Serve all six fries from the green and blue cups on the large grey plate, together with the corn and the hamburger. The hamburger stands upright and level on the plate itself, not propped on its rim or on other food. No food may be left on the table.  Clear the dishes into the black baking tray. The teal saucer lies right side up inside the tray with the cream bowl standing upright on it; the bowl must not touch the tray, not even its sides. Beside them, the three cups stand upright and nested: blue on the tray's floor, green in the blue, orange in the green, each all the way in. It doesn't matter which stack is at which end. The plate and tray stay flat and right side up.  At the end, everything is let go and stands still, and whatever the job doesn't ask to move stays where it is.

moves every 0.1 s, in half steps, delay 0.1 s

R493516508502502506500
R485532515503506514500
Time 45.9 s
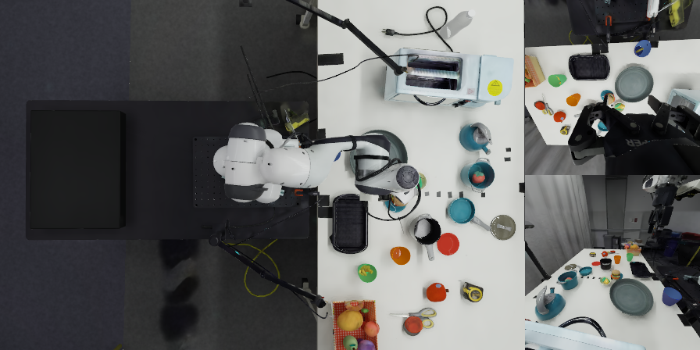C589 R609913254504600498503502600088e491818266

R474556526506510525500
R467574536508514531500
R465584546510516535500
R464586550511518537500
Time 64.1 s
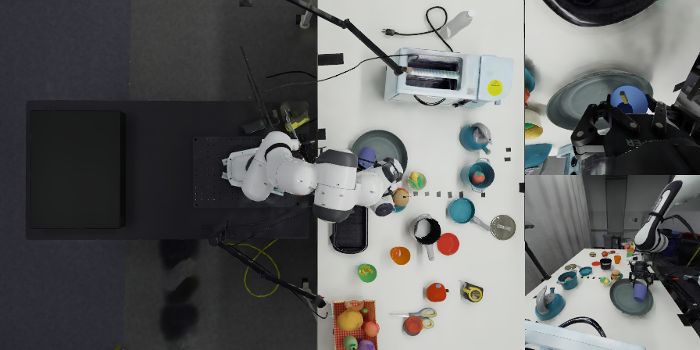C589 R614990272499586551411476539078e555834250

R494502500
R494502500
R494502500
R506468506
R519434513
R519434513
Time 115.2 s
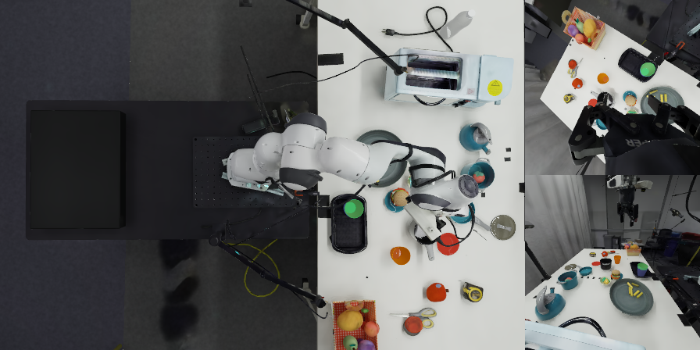C589 R641898218495596472443520579088e530820268

R580486422538500475500e519520345
R580526416535502482500e541536351
R579564411531504488500e562550360
R576596413526504496500e581564377
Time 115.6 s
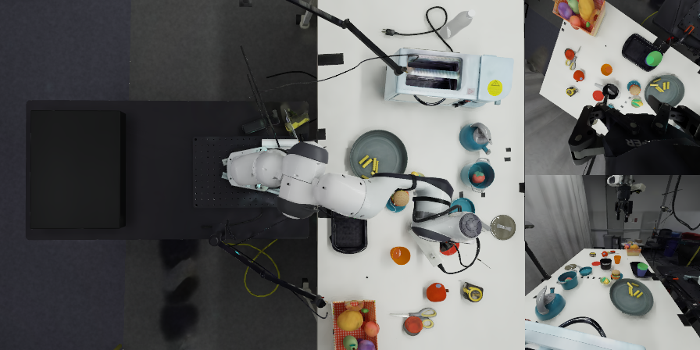C589 R647901205502599488446511583088e533823249

R572622417520504503500e596574397
R568640421513502509500e606584417
R561648426505502512500e613588440
R553648430499500516500e613592462
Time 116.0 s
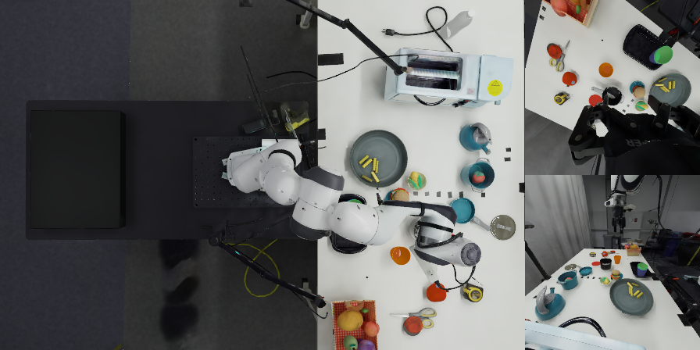C589 R652925195494600499448498585088e545833236

R545640433493498518500e608590480
R537626434487496517500e603588495
R533610438483494517500e592582509
R530590440479494515500e581576518
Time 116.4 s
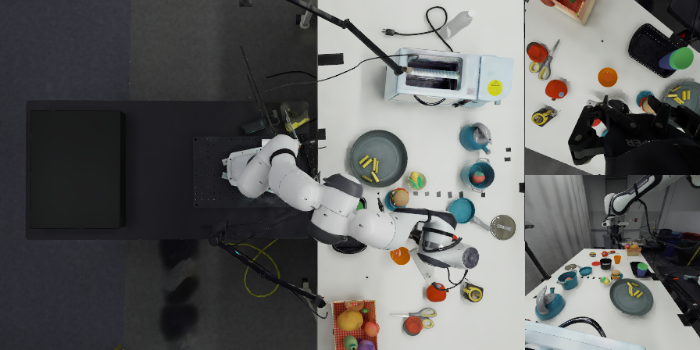C589 R653952189481598496447493585088e560845232

R530570444479492513500e571568523
R530550448479492509500e558558524
R530530452481492507500e546548523
R529512458484494503500e535536519
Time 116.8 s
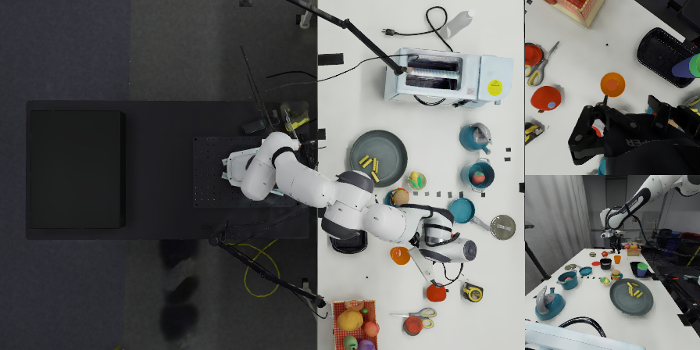C589 R653966184471595487445495583088e569854235

R531496464486494499500e521524514
R528482470490496495500e512512507
R528474476494498494500
R526468478497500492500
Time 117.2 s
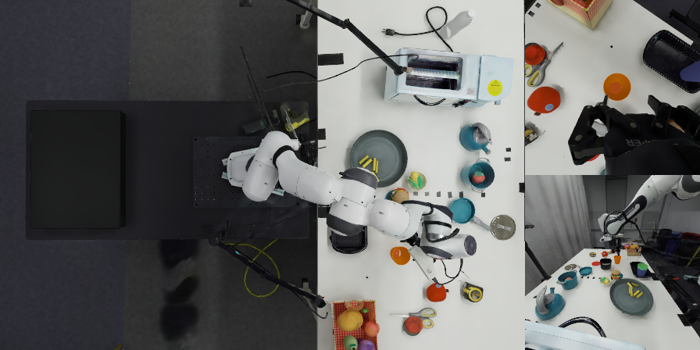C589 R653969182468593482443496582088e573858237

R526468478497500492500
R524470480497500492500
R523472482497500492500
R519476485498500494500
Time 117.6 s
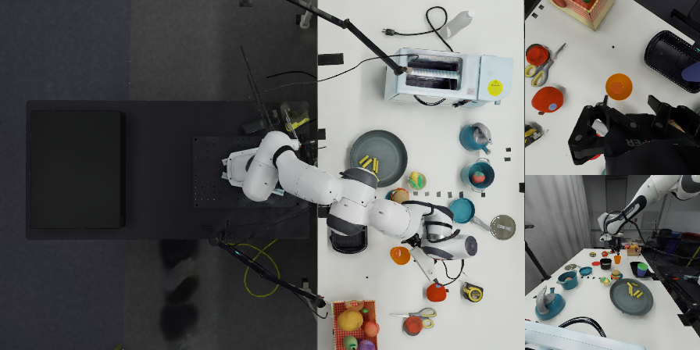C589 R655968181470593481443498582088e573858237

R513482493
R506490498
R502498504
R498500506
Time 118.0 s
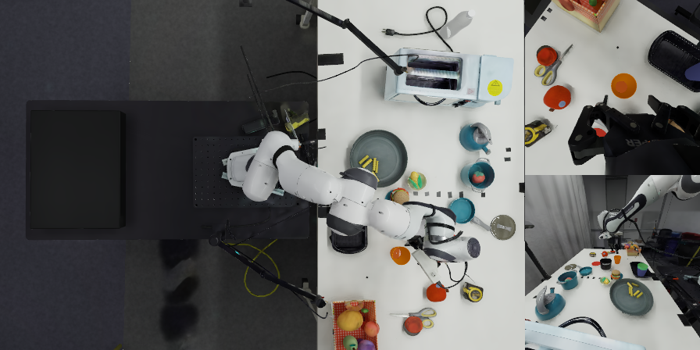C589 R657965179472594480442500582088e573858237

R498502506
R496502506
R496502504
R496502504
R496502504
R496500504
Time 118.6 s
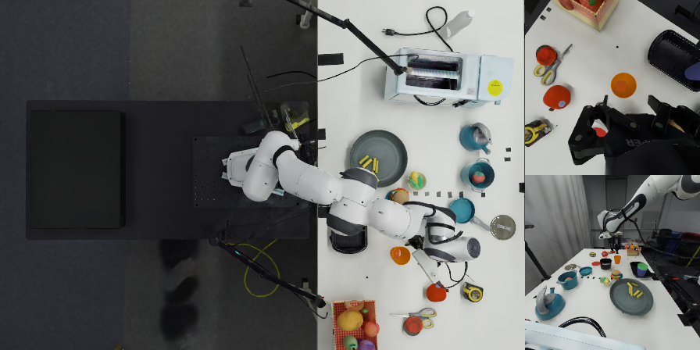C589 R657965179472594481443500582088e573858237

R496500502
R496500502
R496520500
R494540498
R494562494
R497578488
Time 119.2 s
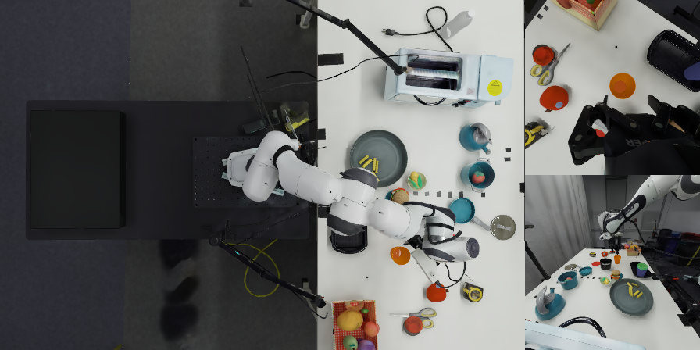C589 R656969180471594481443498582088e573860236

R493580483
R489576481
R480558474
R470540468
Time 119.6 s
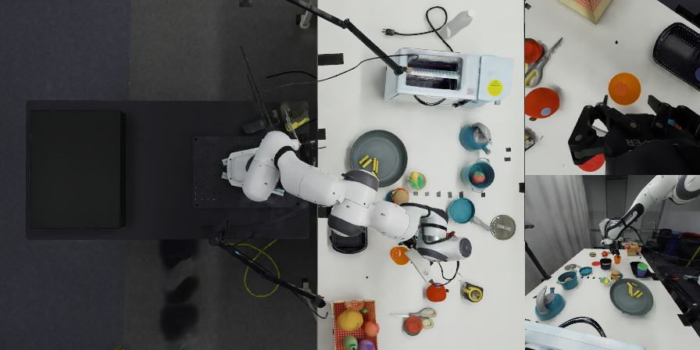C589 R653980178470594481442498582088e575863235

R472522470
R478512474
R487504483
R495498492
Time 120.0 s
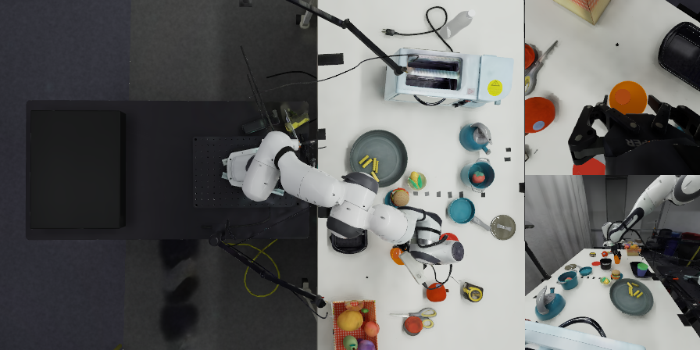C589 R649983174470594482444498583088e574864234

R498494496
R500494498
R498494498
R496494498
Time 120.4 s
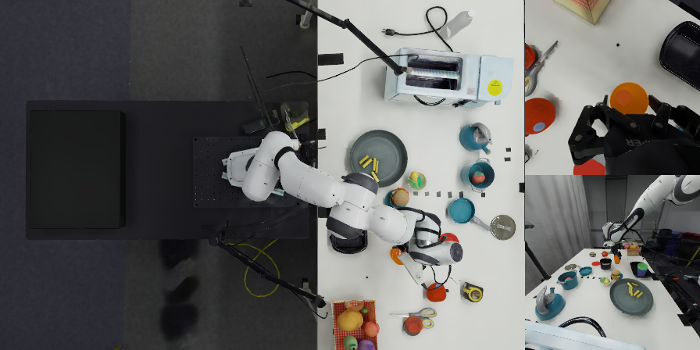C589 R649983174471594482443499582088e574863233

R496496498498498500460
R498498500500498500460
R500500502500500500460
R502502502500500500460
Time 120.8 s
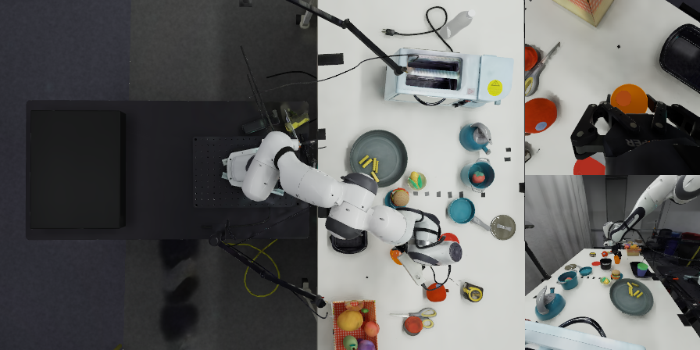C589 R649983174472594481442499582077e573862233

R502502500500500500460
R502502500500500500460
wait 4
R502480500
R502458500
R502420500
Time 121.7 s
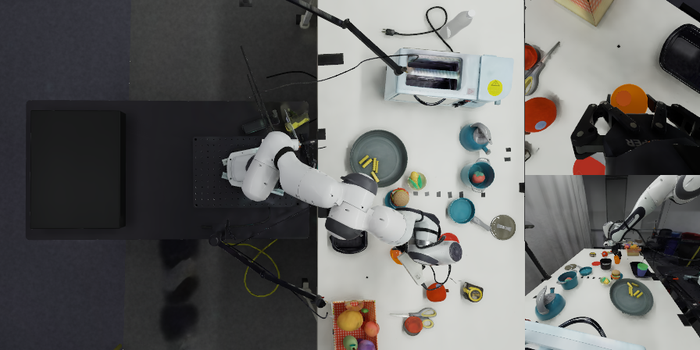C589 R649982174472594481442500582077e573861233

R498388500
R492406503
R490436505
R485472507
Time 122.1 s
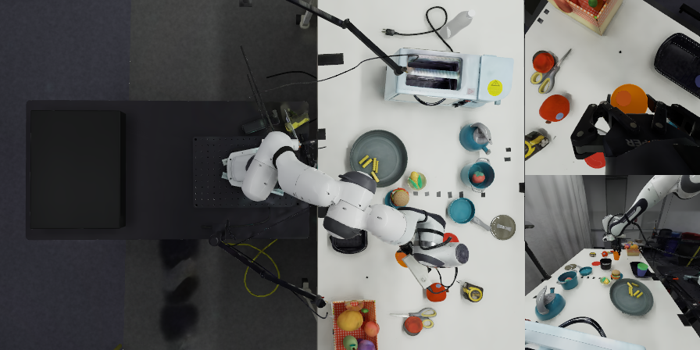C589 R651968173474594479442502582077e571857234

R485496509
R485502507
R489500507
R494496506
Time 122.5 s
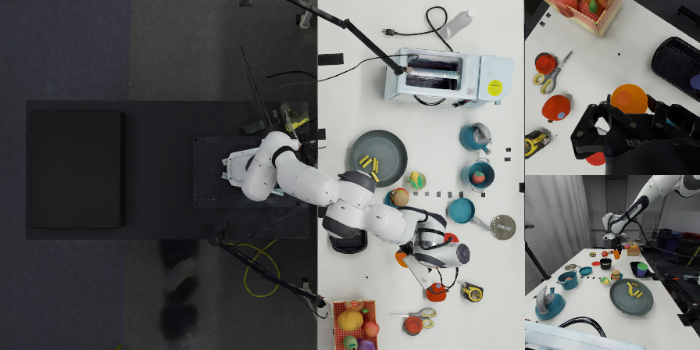C589 R649968173472594480442501582077e570855235

R498494504
R500494502
R502496502
R504496502
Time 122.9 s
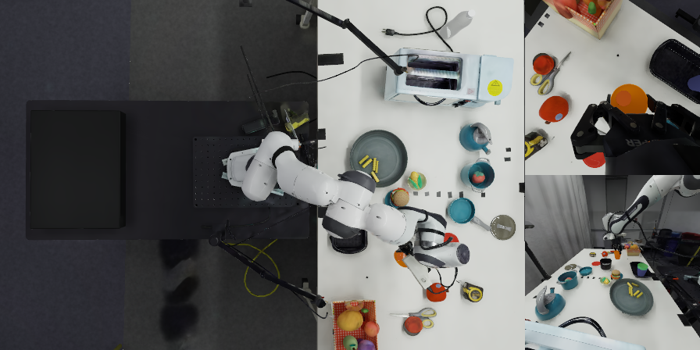C589 R649968174471594480442500581077e570855235

R504498502
hold
hold
hold
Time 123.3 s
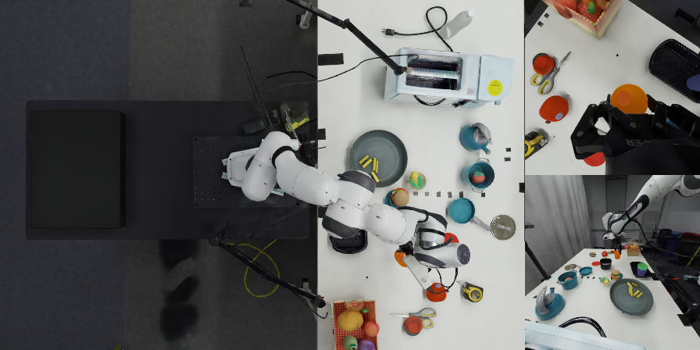C589 R649968174472594481442499582077e570855235

hold
hold
R485490517498512500490
R466480534498522500490
R448468552498532500490
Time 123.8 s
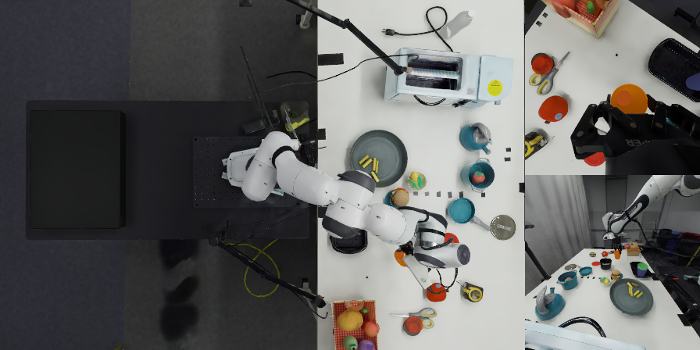C589 R648967175471594482445499583077e569853235

R433460565498538500490
R424454575498540500490
R418454578496542500490
R414454578496542500490
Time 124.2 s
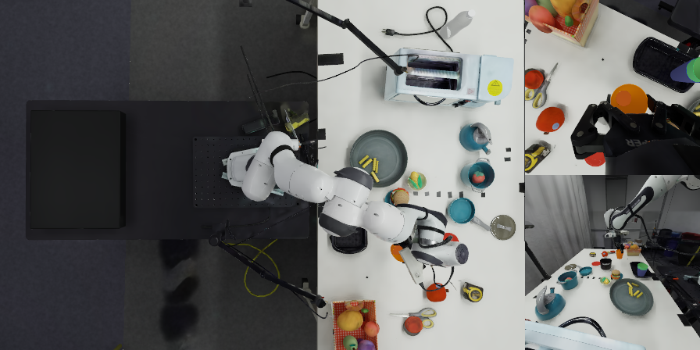C589 R641961183469594489460498592077e564846238

R412456578496544502490
R412458578494544502490
R414458576494544502490
R414458574494544500490
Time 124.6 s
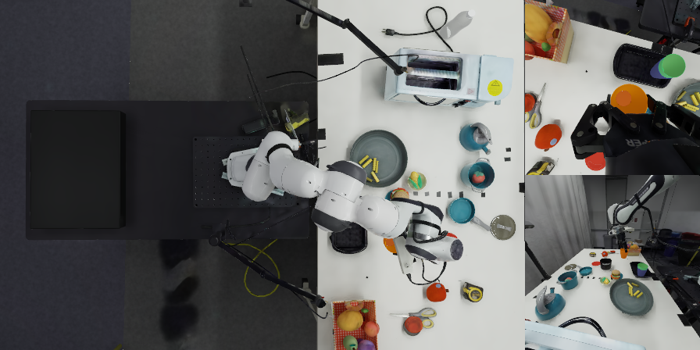C589 R631955194466594495479497598077e557837243

R415458572494544500490
R415458572494544500490
R415458570494544500490
R415458570494544500490
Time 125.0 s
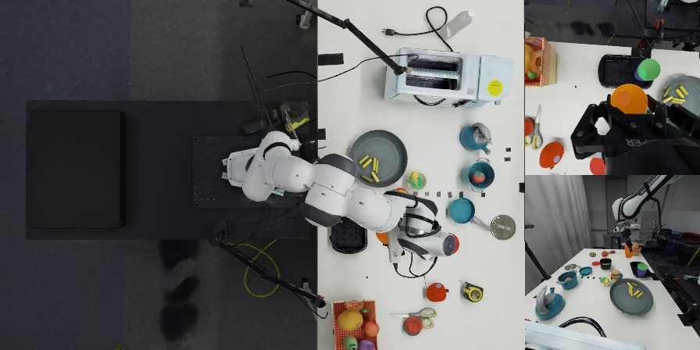C589 R621949204465594502499497600077e548830247

R415458570494544500490
R415458570494544500490
R417460570494544500490
R417476572494544500490
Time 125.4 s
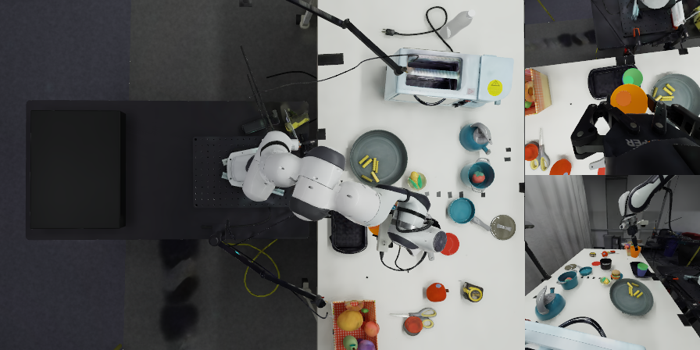C589 R611943214466594509518497598077e538824252

R417492572494546500490
R425528563494540500490
R438556550494534498490
R460584531494524496490
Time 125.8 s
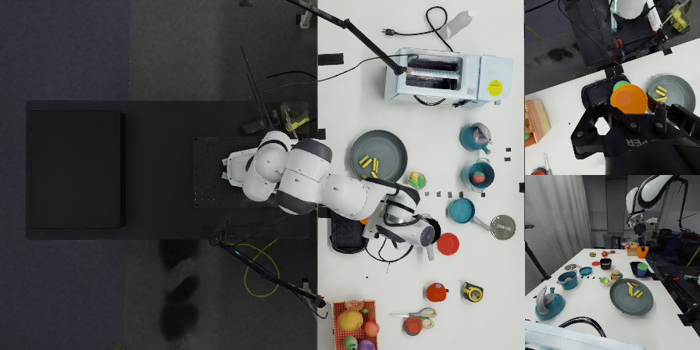C589 R601944223467593515535498594077e531820256

R477598516494518496490
R490600505494512498490
R498592500494510498490
R504584496494508500490
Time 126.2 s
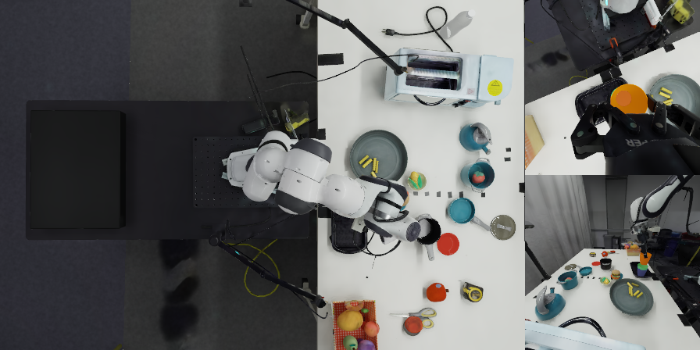C589 R597956226468593516540498592077e532821256

R506560494494506500490
R508550495494506498490
R508544495494506498490
R508540495494506498490
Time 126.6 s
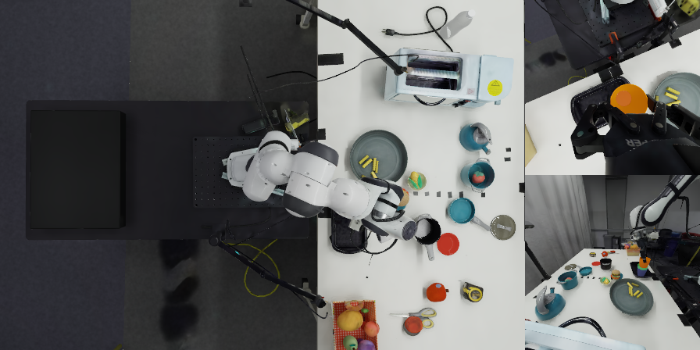C589 R597963226468593516540498592077e536822254

R506540494494506498490
R506538494494506498490
R506536496494506498490
R504534496494506500490
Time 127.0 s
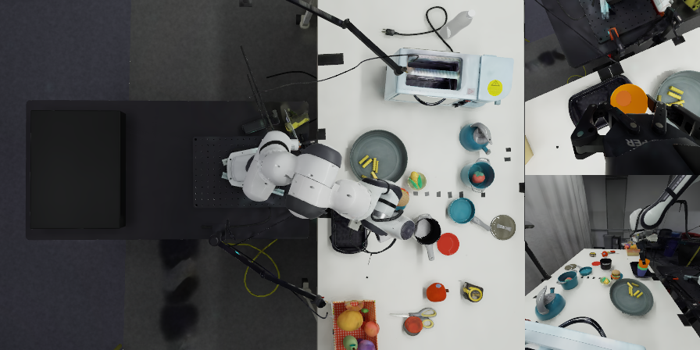C589 R598966226468593516540498591077e538824253

R504534496494506500490
R506528496494504498490
R506524494494504498490
R506518496494504498490
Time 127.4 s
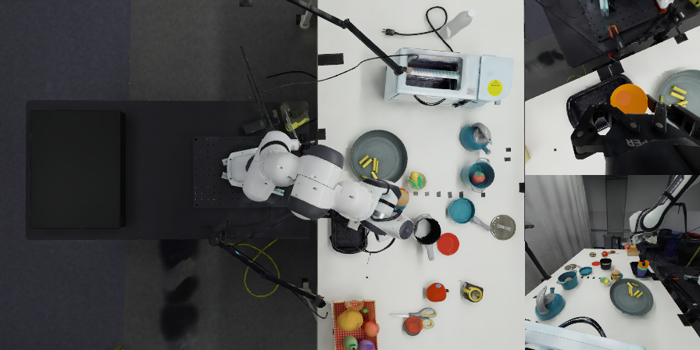C589 R598969226468593516541498591077e540824252

R504516496494504498490
R504514496494504498490
R504514496494504498490
R502512496496504500490
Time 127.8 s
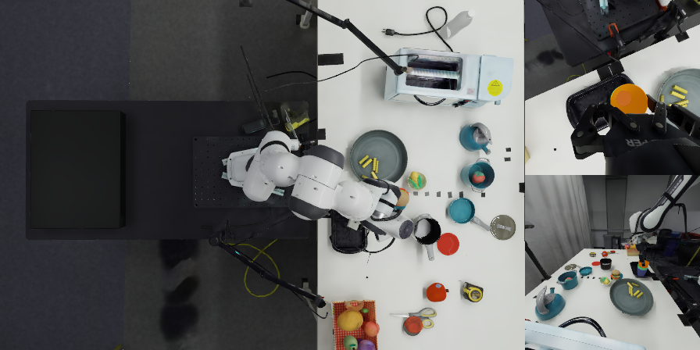C589 R598970226469594515541499591077e540825252

R500508496
R500504496
hold
hold
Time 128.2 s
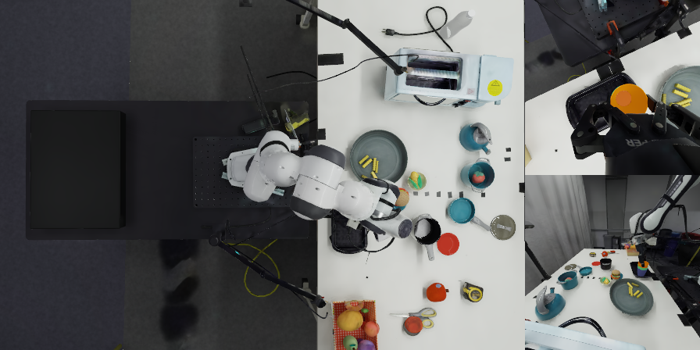C589 R598971226469594515542500591077e541825252

hold
hold
R502498498500500500514
R502498498500500500511
R502498498500500500511
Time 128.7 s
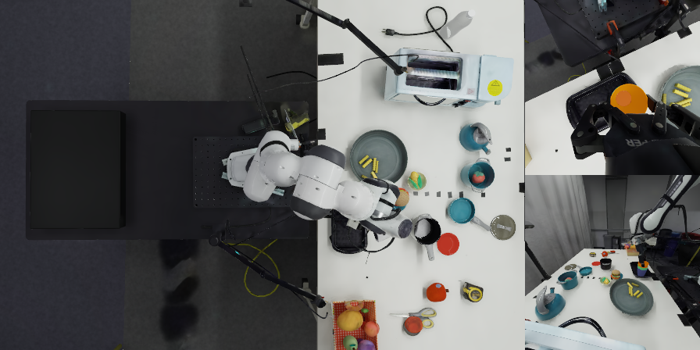C589 R598971226469594515543500590083e541825252

R502498498500500500506
hold
hold
hold
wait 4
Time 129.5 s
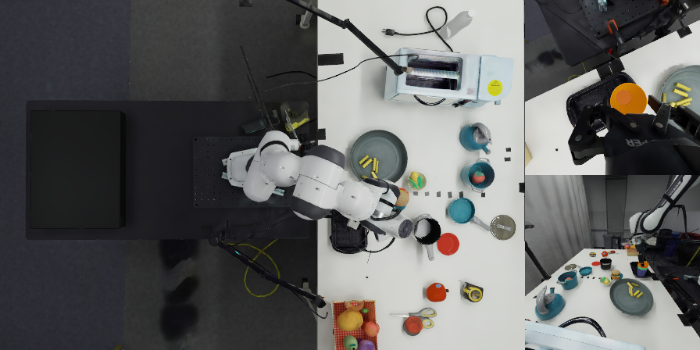C589 R599971225470594515543500590088e541825252

R502480500
R506462502
R530452506498500494500
R549446512499500490500
R569460521499500486500
R580476528499500484500
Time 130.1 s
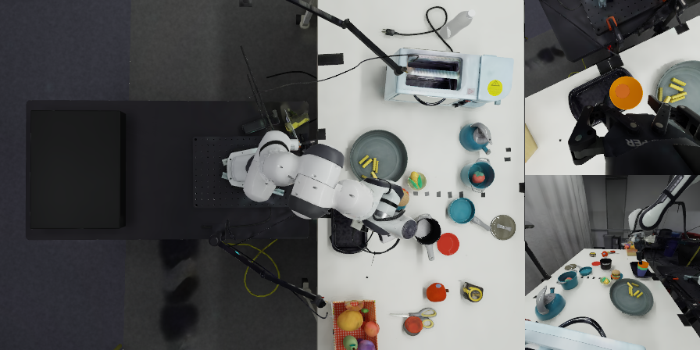C589 R605965224474596513542499591088e540824253

R588496532499502482500
R592512531499502480500
R594526529501502480500
R596536525501502480500
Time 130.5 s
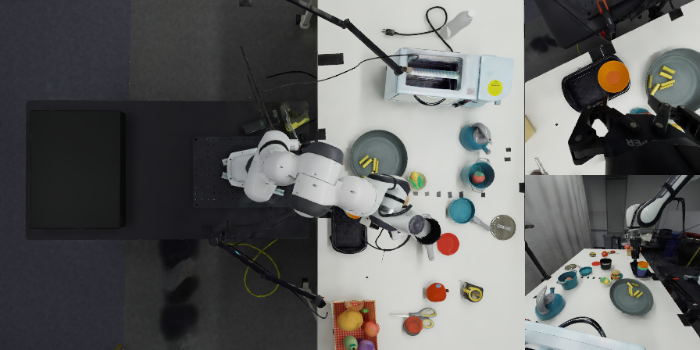C589 R617964228483598511542497591088e542825254

R599542523501502482500
R599544523501502482500
R601544523501502482500
R600542525501504480500
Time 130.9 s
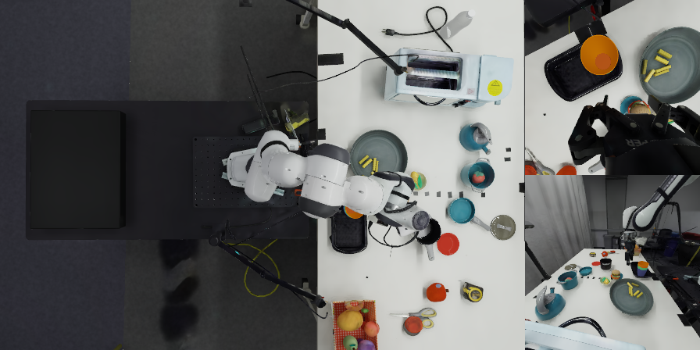C589 R630969230492599510542494591088e548828253

R595540523501504482500
R585536522501502484500
R573532519501502486500
R553524516501502490500
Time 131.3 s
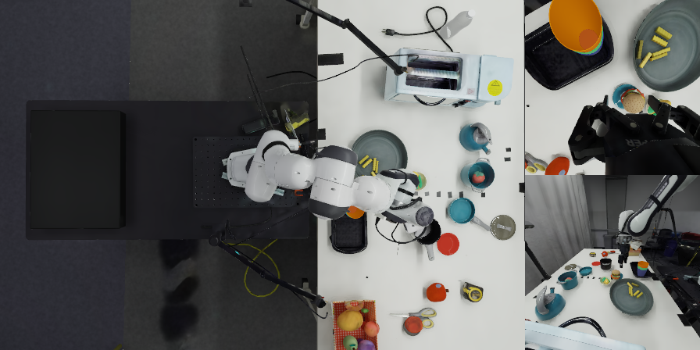C589 R642973232501600509542492591088e554832252

R545520515503502492500
R539516515503502492500
R537514515503502492500
R535516515503502492500
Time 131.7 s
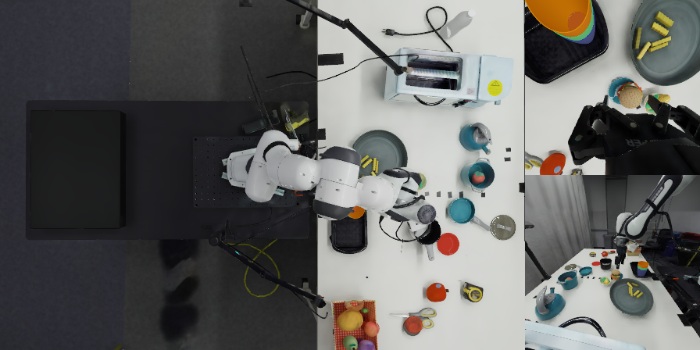C589 R647975232504600508542491590088e557835251

R531516514502502494500
R529516514502502494500
R529514514502502494500
R527514514502502494500
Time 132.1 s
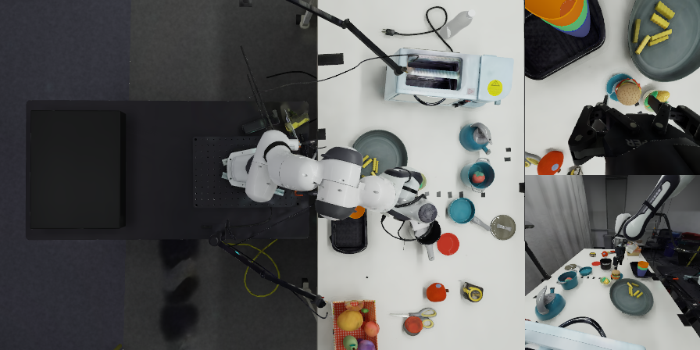C589 R650976233506600508542490590088e559836251

R521512514504502494500
R517510513
R511508511
R509508511
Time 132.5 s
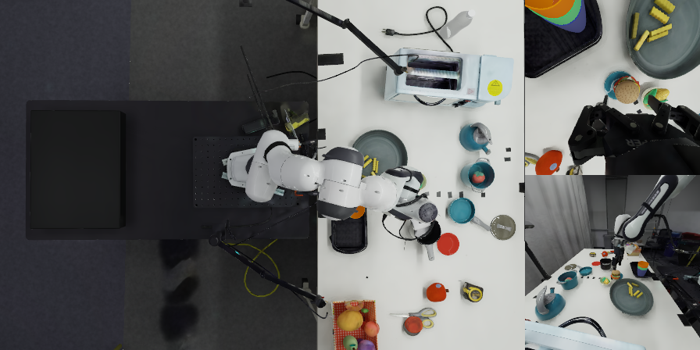C589 R652976233507599508542490590088e560837251

R509508511
R509508511
R507506509
R504504504
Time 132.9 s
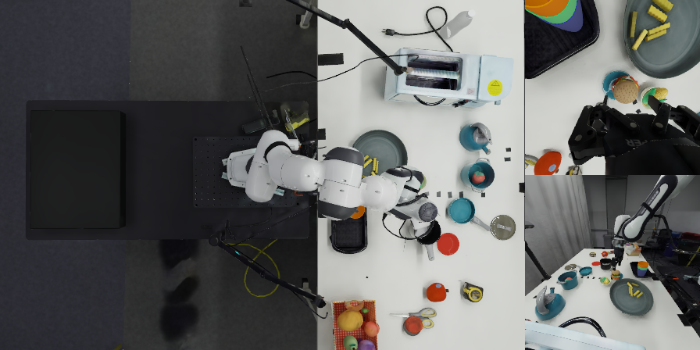C589 R652977234508599509543488590088e560837251

hold
hold
R498498496
hold
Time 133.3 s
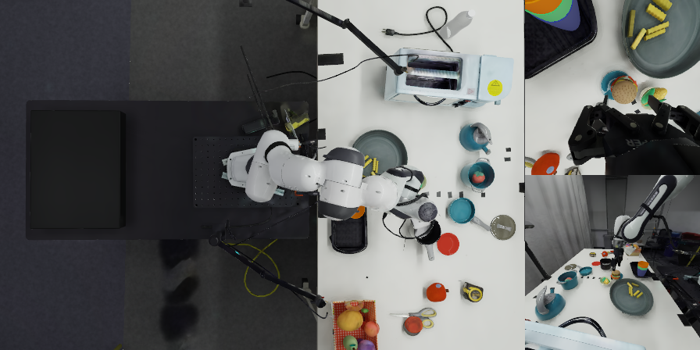C589 R653977234509599509542488590088e560838251

hold
hold
hold
hold
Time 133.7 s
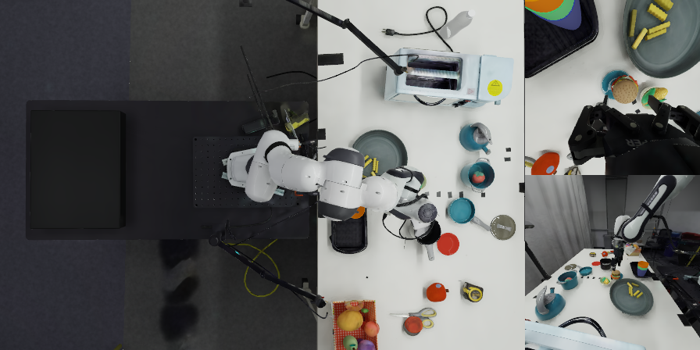C589 R653977234509599510542488590088e561838250

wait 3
R500514502
R502528502
R504552504500500502500
R508572507
R510570505
R512560503
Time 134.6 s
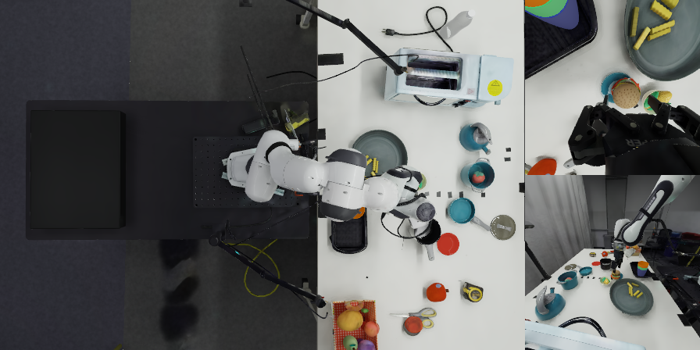C589 R652984235508599510542488590088e563841250

R512538501
R512520501
R512508501
R510502501
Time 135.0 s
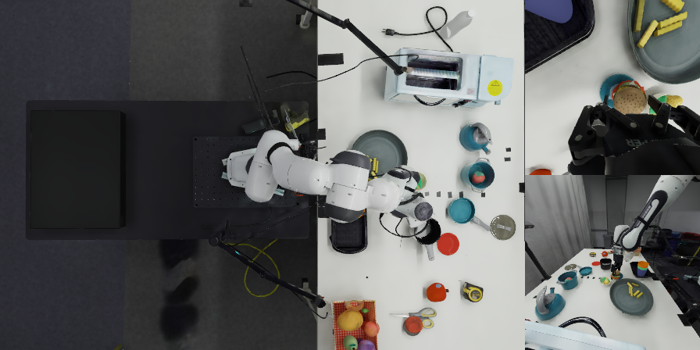C589 R653989235508599510542488590088e566844249

R508502503500498500460
R504504502500498502460
R502504502500498502460
R500504502500500502460
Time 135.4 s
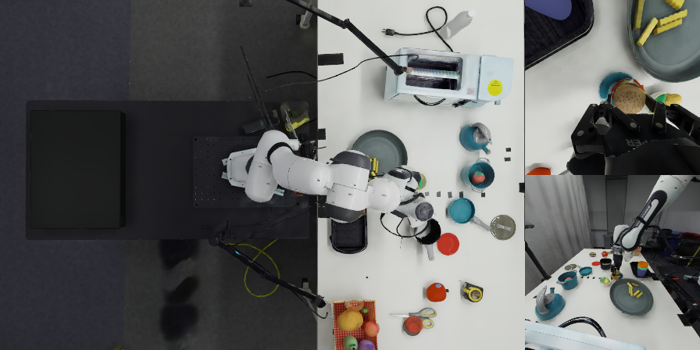C589 R654989235508599510542487590067e567844249

R500504502500500502460
R496504502500500502460
R496504502500500502460
R496504502500500502460
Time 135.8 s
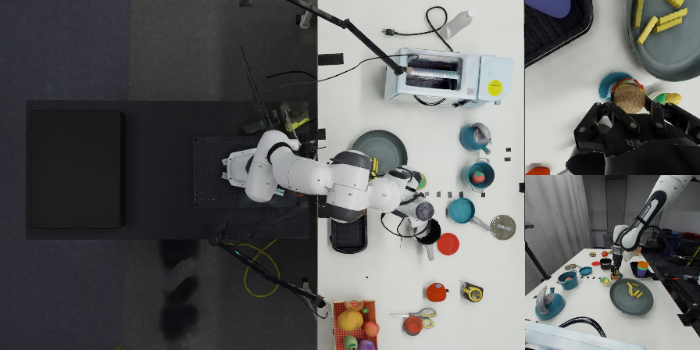C589 R654989235508599510542487590064e567844249

R496504502
R496504500
R496504500
R496504500
R496482500
R496462500
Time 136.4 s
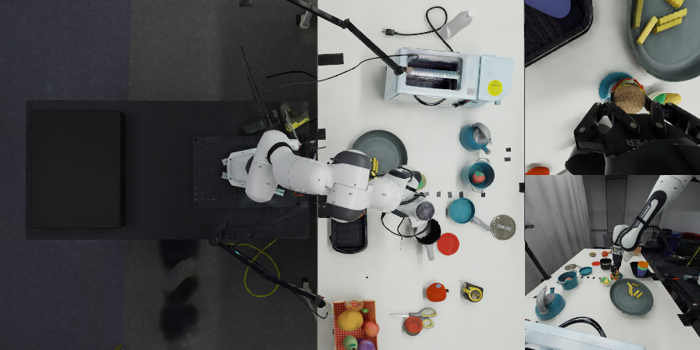C589 R654989235508599510542488590064e567844249

R496424500
R496386498
R498390496
R496408496
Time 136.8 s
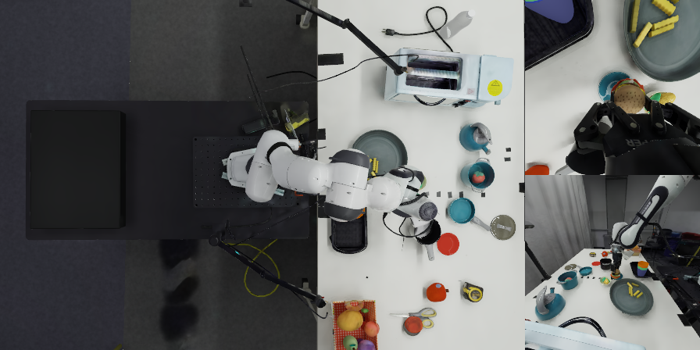C589 R655982236506599511541488590064e565842250

R492440495
R488464495
R486476495
R488476495
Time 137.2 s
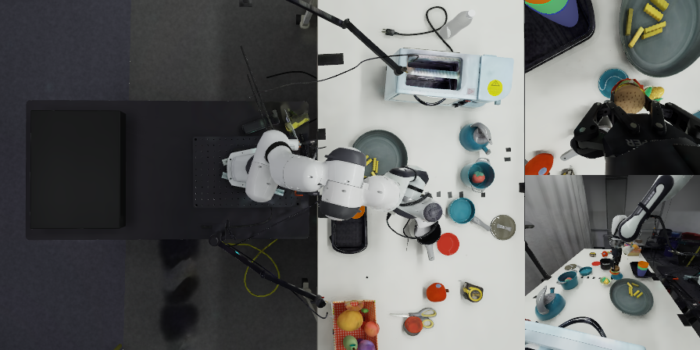C589 R655977236506599511541487590064e562839251

R490476497
R492478497
R494484498
R496494498
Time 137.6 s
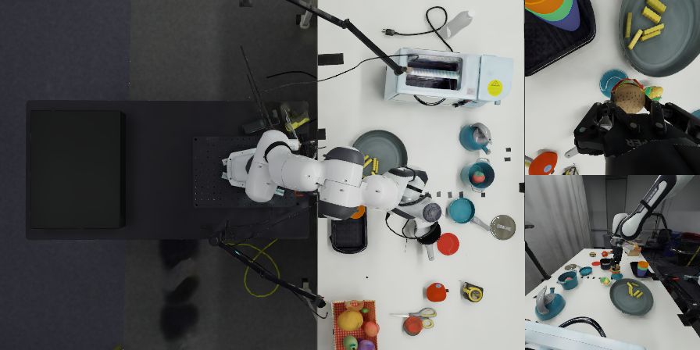C589 R654974236507599510542487590064e560837251

hold
R502506498
R504506496
R506506496
